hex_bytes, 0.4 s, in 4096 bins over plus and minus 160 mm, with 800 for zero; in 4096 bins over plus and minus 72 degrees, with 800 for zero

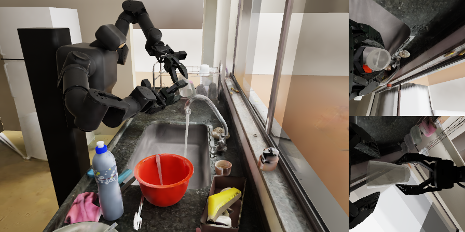R 66 327 1163, 76 -12 64, 29 -82 -50, 89. L 54 307 1196, 50 57 -65, 29 -82 -50, 60. Camera 662, 0 38 92, 100 0 0

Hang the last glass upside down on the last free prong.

8058004B780180280310FAAC70363399C85A87FA72
